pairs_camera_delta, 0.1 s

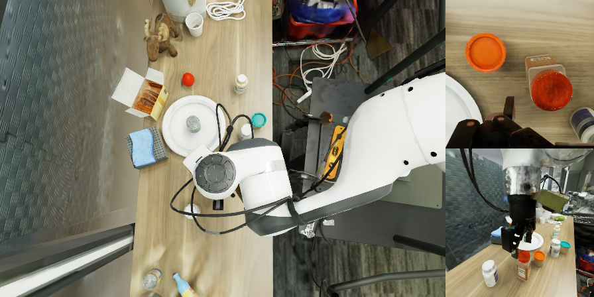R -9 103 796, 2 18 98, -3 98 -18, 76. Camera 932, -1 -17 -99

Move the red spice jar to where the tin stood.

position x=+5 y=+0 z=+0 rotation rx=+0.6 ry=-0.6 rz=+0.7 grip=-1
